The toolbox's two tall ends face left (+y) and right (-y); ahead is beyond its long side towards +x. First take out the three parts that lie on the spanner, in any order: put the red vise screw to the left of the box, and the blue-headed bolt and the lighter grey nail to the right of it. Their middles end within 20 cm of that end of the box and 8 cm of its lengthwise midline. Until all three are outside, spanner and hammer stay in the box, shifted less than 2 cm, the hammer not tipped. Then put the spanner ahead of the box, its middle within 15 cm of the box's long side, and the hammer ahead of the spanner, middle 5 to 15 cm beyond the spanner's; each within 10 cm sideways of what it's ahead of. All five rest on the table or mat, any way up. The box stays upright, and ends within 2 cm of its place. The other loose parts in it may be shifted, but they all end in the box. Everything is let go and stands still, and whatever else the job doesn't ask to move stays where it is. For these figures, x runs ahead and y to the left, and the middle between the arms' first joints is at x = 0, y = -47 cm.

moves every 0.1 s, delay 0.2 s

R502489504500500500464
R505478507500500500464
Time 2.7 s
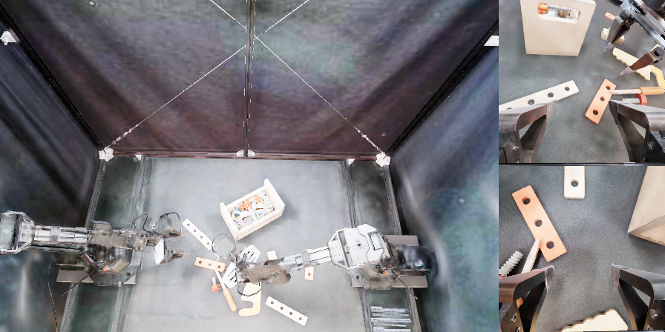C564 R494802307470590532433504426062 L455789318580559506473528592063

R510459516496503500477
R514444526492506501494
R521441539483512500500
R527444546477516500500
R532456553473519500500
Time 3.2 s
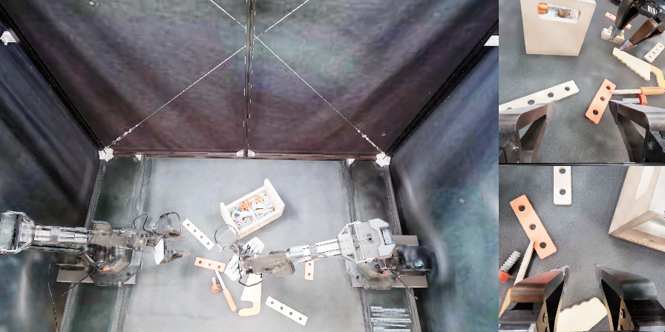C564 R500788313474593525429499429027 L455789318580559506473528592063

R534465557472520500500
R535479555474518500500
R535489553475517499500
R530495544480513500500
R525498536485509500500
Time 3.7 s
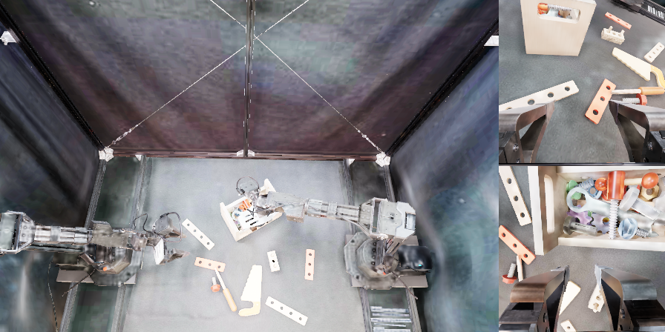C564 R516777340480597491412478459027 L455789318580559506473528592063

R517500525491505501500
R512501518495502501500
R505501508
R502501503
hold
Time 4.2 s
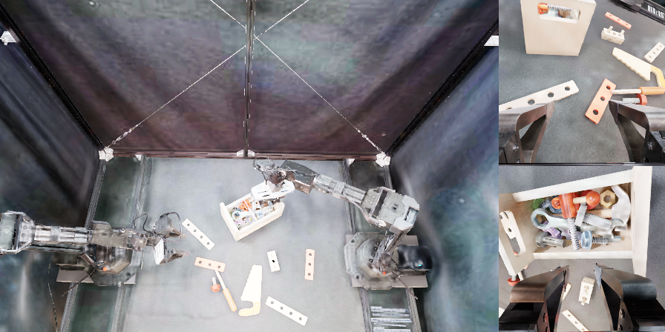C564 R523776350478596483409473467027 L455789318580559506473528592063

hold
hold
hold
hold
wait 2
R498513501
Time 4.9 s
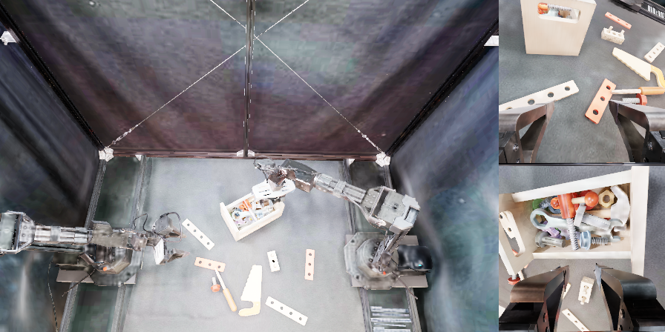C564 R523776350478596482410473467027 L455789318580559506473528592063

R497525501
R495532500
R494533497
R494529496
R495526495
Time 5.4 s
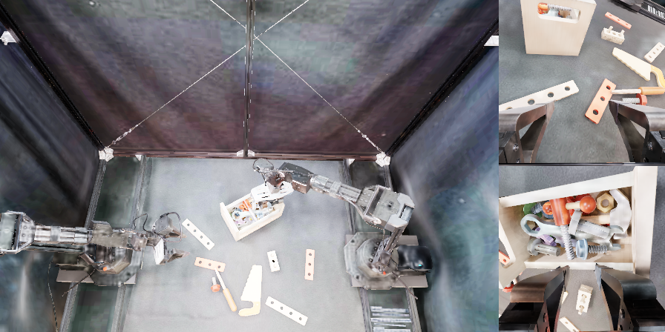C564 R522786351478596482409473468027 L455789318580559506473528592063

R496518494
R497515495
R498508497
R499504497
R500502497
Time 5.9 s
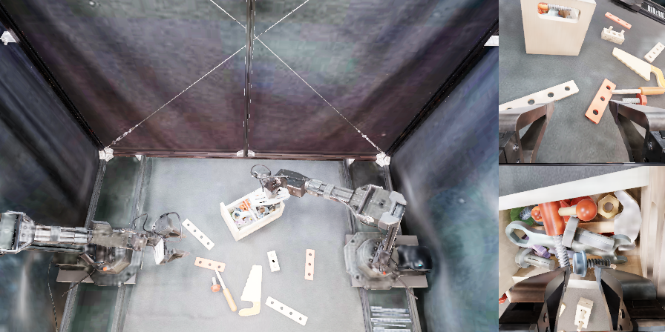C564 R520793349477596481409472468027 L455789318580559506473528592063

R500501498
R500501498
hold
R500501498
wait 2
R500500500500500500474
R499500500500501500474
R499500499500501500486
R499500500500500500490
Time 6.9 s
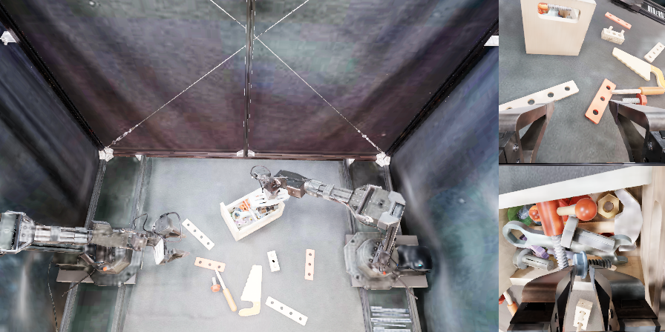C564 R520794349478596482409473467011 L455789318580559506473528592063

R499500500500500500490
R499499500500500500490
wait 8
R499499500
hold
R498492502 L500500500500500500463
R495485504 L500501500500500500463
R496472505 L500500500500500500476
R498462506 L500500500500500500494
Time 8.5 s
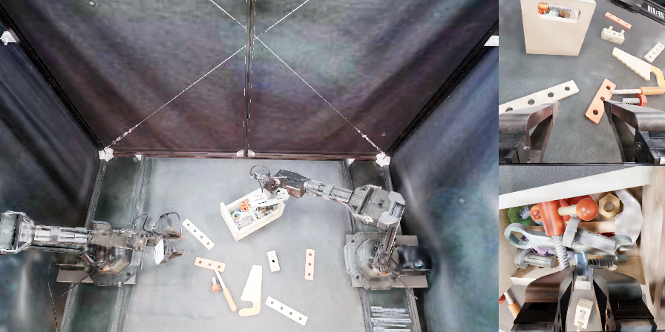C564 R520792349478596481409473467011 L455789318581559506473529592032

R500447507 L510496511496492504500
R502436509 L522490523492483507500
R519438518502501499490 L536482534487472511500
R536444525502502497490 L542478541483465513500
R556472531503502495490 L543476540481461514500
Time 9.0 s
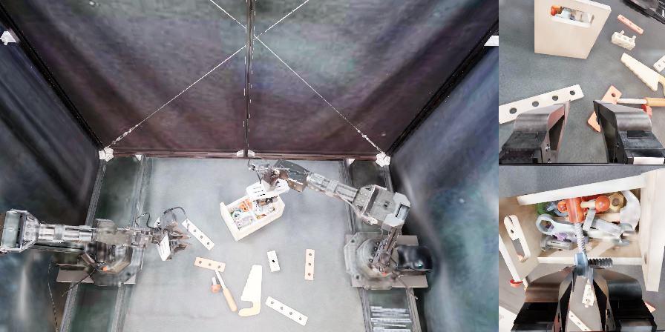C564 R520773350480596480410474466011 L461787324573567514454534582026

R567495533503502495490 L541476536481460513500
R573517530502502493490 L537478528480460513500
R573527527501502493490 L535479522480461513500
R561538521501501494490 L532478515481461513500
R550546517501501494490 L529478510481462513500
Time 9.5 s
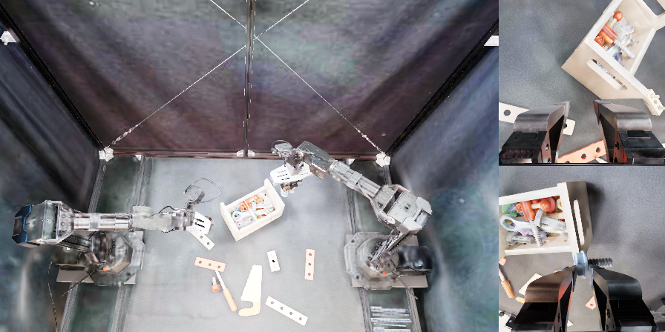C564 R549772364489598484407484466011 L479780339538589526408534521026

R531551509501501495490 L526479503482463514500
R516553504501501496490 L524478498482464514500
R508551500500500497490 L519479495485470513500
R505548499 L515480494488475511500
R505540498 L510482496491482508500
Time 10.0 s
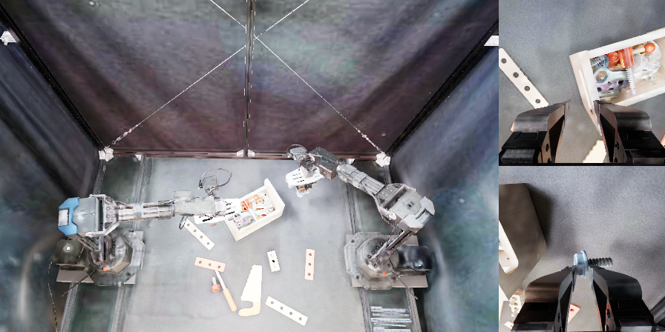C564 R558792368494599486406490467011 L489775338505599512407509464026

R504534498 L507483497494487506500
R504525498 L504485499497493502500
R504520497 L502487501500496499500
R503513497 L501489503
R504508496 L500489504
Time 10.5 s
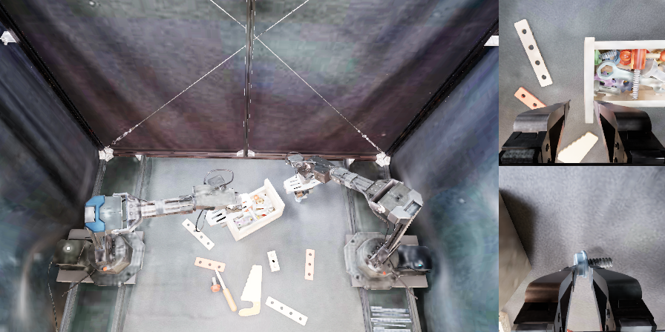C564 R558803368494599487406490467011 L491773336495600505413498451026

R504505496 L501488503
R504504496 L501489503
R503504497 L500490503
R504504497 L500491502
R503503497 L500494502
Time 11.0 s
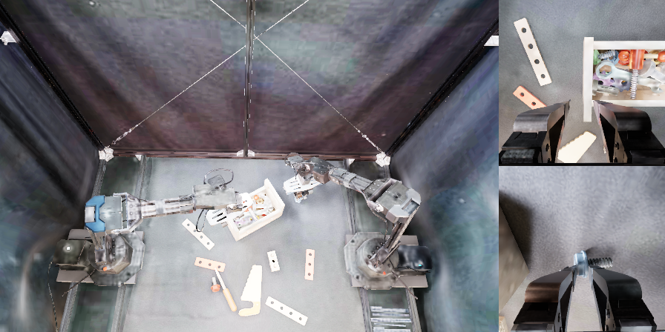C564 R558804368495599486406490467011 L492772336496600505413499450026

R502502498 L500496500
R501502499 L500497500
hold
hold
hold
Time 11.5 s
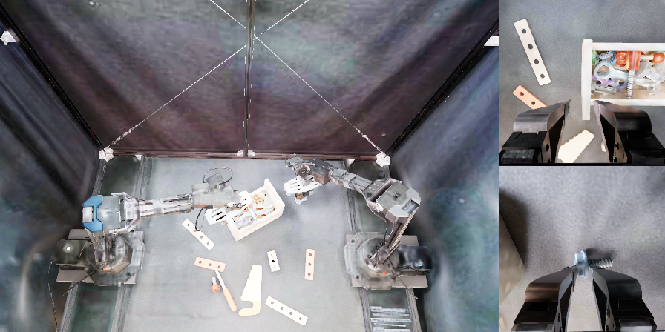C564 R559805367495599485406491467011 L492770337497600506414500450026

hold
R500499501500500500516 L509506505
R500500500500500500516 L518511510
R501499501500500500513 L529522516
L536528520
R501488501 L537532519
R500475502 L535533519498501501500
